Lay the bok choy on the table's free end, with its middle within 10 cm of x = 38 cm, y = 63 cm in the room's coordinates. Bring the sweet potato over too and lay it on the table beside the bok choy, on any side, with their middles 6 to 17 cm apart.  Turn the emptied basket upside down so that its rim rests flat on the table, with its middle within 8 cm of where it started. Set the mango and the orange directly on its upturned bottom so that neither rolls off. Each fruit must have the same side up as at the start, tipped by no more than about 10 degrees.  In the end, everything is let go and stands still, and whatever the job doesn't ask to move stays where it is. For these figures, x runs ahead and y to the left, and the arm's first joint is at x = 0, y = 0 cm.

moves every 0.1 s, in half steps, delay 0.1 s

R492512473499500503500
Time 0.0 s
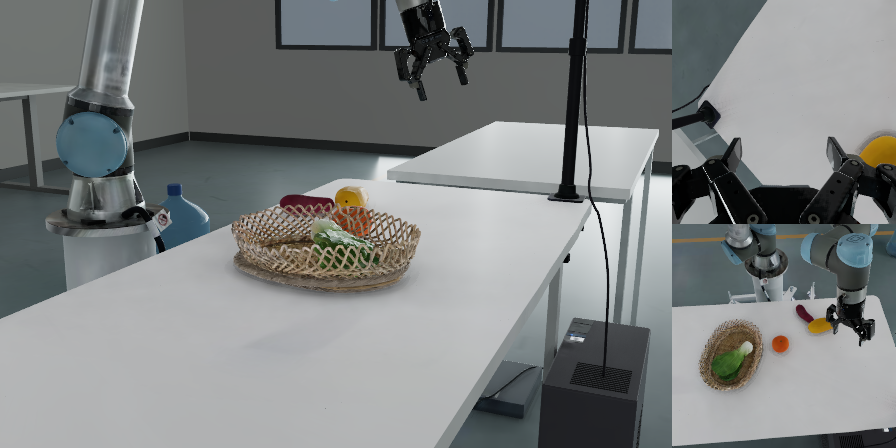C514 R552534632532595501589470534088

R470542403496502509500
R431584310493502520500
R381620239490502528500
R408586318495500521500
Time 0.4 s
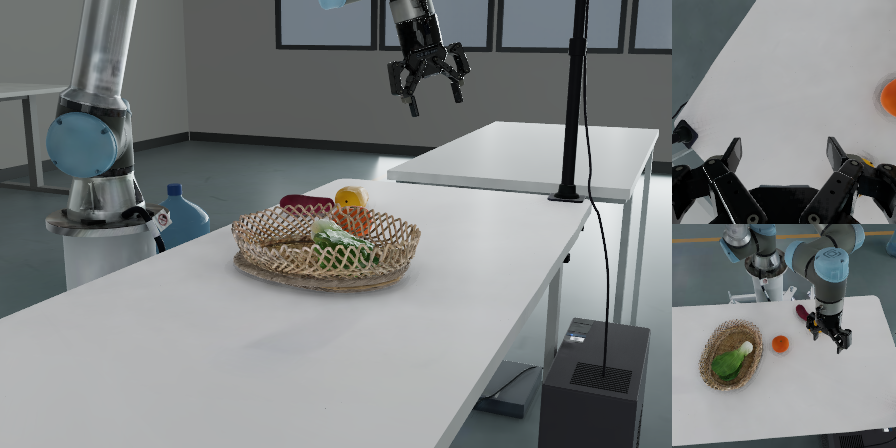C514 R544544610525597498591478534088

R379590315498502522500
R346596308503502526500
R361584332501502522500
R364572371505500518500
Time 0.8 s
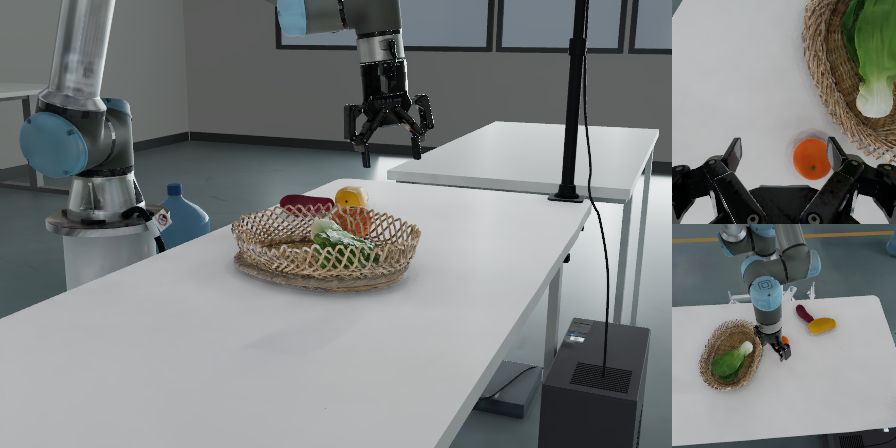C514 R520561573509599496594492533088

R371562397506500515500
R366562395509502516500
R439528458504502507500
R484508491
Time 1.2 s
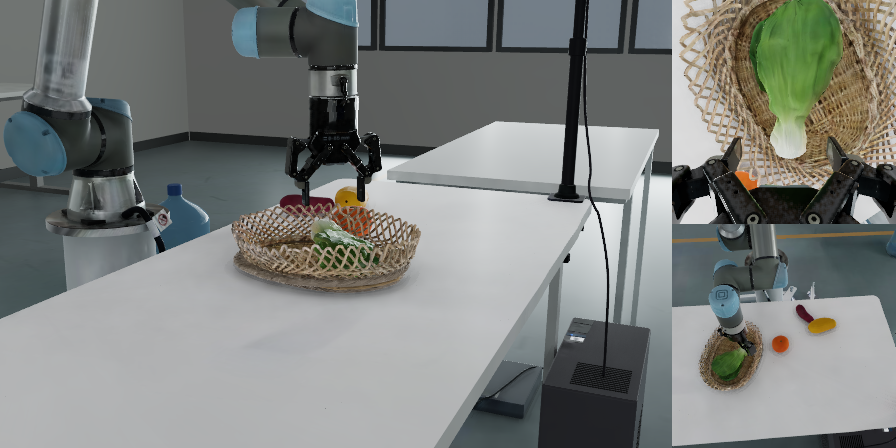C514 R498572555500600500595500532088

hold
hold
hold
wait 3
R502512499500498500484
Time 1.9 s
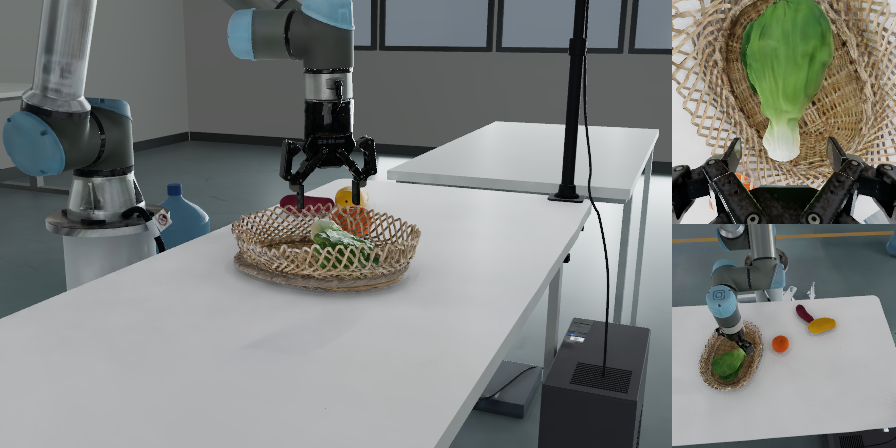C514 R497572555500600500595500532088

R504522498500498500484
R504530498501498502484
R501528497
R501524497
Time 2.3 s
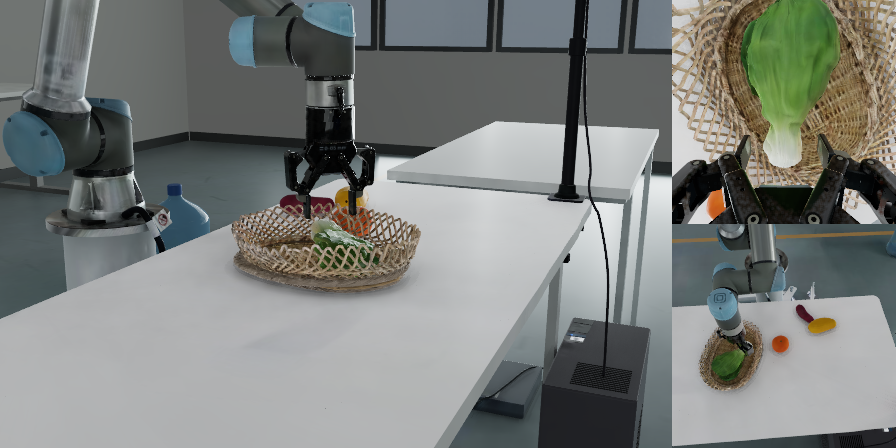C514 R497575554500600500595500533072

R503522496
R501518497
R499518498
R500516500
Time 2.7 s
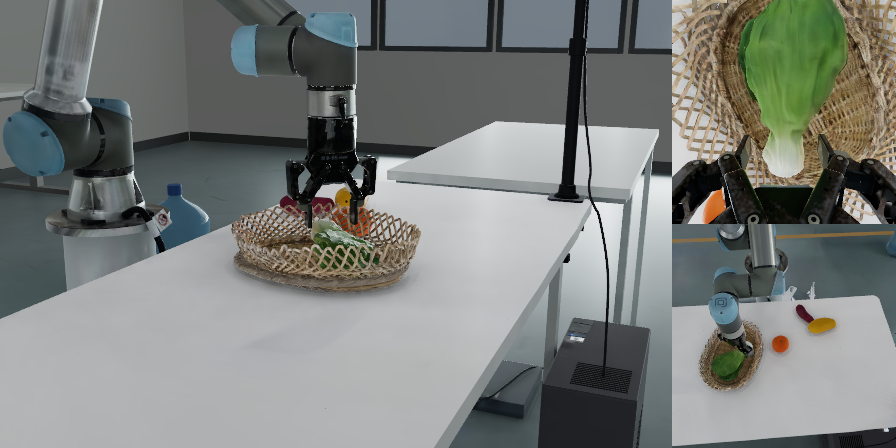C514 R498579554500600500595500533072

R500518500
R500516500
R498516501
R498514501
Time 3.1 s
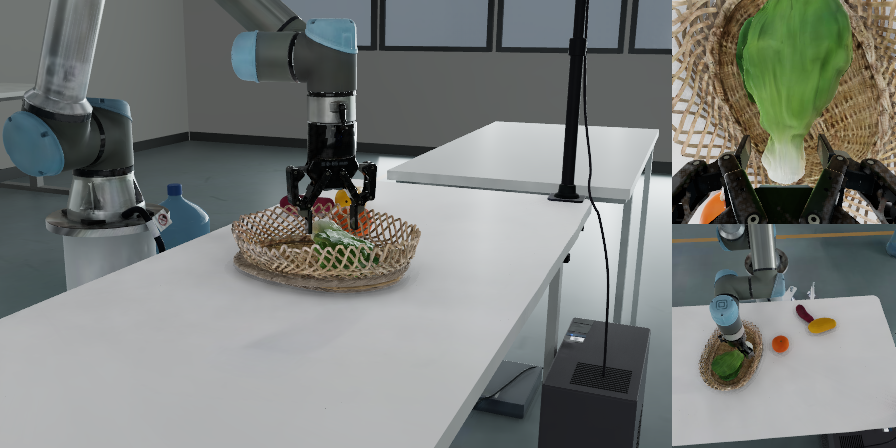C514 R498581554500600500595500533072

R498512501
R500512500
R500512500
R500512500
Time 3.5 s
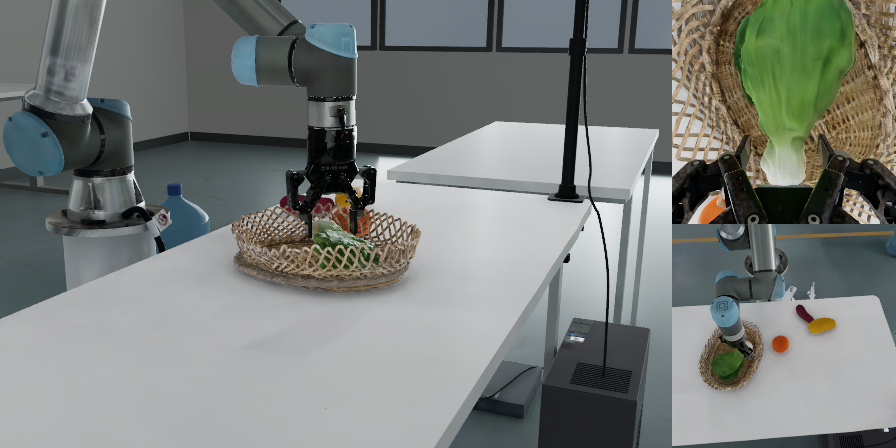C514 R498583554500600500595500533072

R498510501
R498508501
R498508501
R500508500
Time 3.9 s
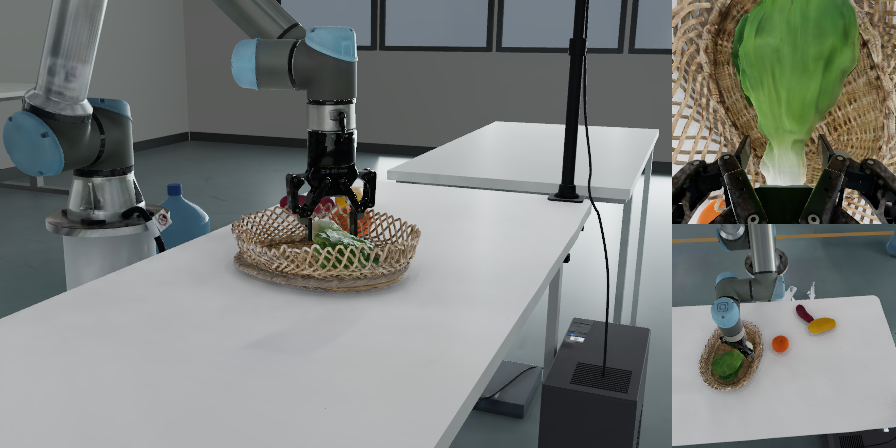C514 R498584554500600500595500533072

R498510501
R498510501
R498510501
R500510500
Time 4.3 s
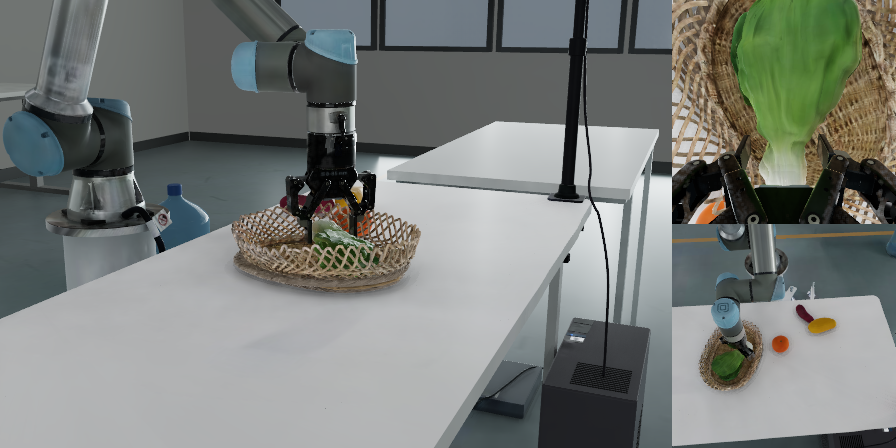C514 R498585554500600500595500533072

R500508500
R500508500
R498506501
R498506501
